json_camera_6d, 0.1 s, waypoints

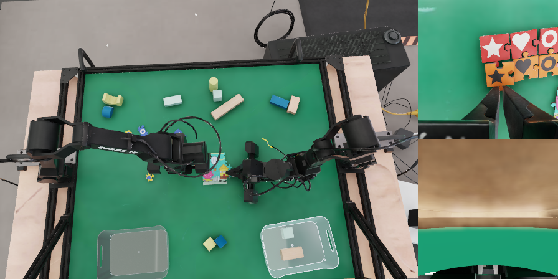R 65 108 971, -90 7 44, -7 95 -29, 0. L -79 93 972, 17 28 94, 98 -3 -17, 3. Camera 971, -1 -29 -96
{"right": {"position": [0.065, 0.108, 0.971], "rotation": [0.439, 0.292, 0.850, -0.068, 0.954, -0.293], "gripper": 0.000}, "left": {"position": [-0.079, 0.093, 0.972], "rotation": [0.019, -0.959, 0.283, 0.985, -0.032, -0.172], "gripper": 0.003}}

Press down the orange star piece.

{"right": {"position": [0.068, 0.109, 0.976], "rotation": [0.464, 0.283, 0.840, -0.067, 0.956, -0.285], "gripper": 0.000}, "left": {"position": [-0.079, 0.094, 0.973], "rotation": [0.020, -0.959, 0.283, 0.987, -0.027, -0.161], "gripper": 0.000}}
